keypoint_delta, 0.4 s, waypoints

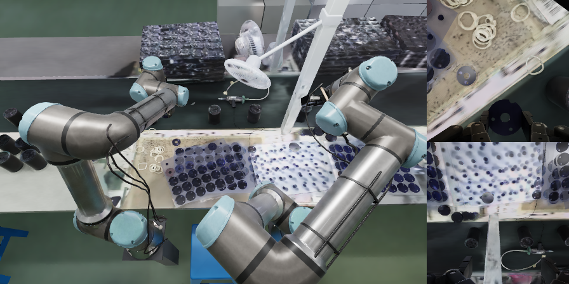R 371 614 553, -1 88 48, -100 -1 1, 88. L -247 901 761, 1 100 0, -81 0 59, 45. Camera 1039, 0 84 54, 100 0 0

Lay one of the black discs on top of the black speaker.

L397503575532500475465500522
